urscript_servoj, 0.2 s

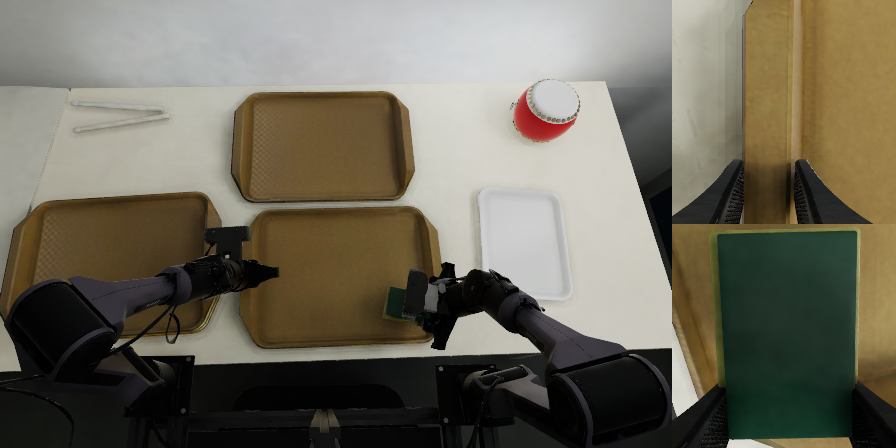R joints 7 80 -19 29 31 -89, 152 -213 59, 4 24 -97, 98 -18 0, 56. L joints -42 92 -29 30 17 -72, 220 162 38, 30 -7 -95, 7 -99 10, 27. Camera -12 -13 942, 36 -1 -93, 3 -100 2
servoj([0.1213, 1.4050, -0.3369, 0.4989, 0.5490, -1.5503]) # right
rq_move(111) # right
servoj([-0.7288, 1.6059, -0.5041, 0.5289, 0.2924, -1.2490]) # left
rq_move(186) # left

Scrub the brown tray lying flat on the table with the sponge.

servoj([-0.0902, 1.3593, -0.3699, 0.4417, 0.6402, -1.5232]) # right
rq_move(216) # right
servoj([-0.7265, 1.6128, -0.5045, 0.5143, 0.2931, -1.2365]) # left
rq_move(255) # left
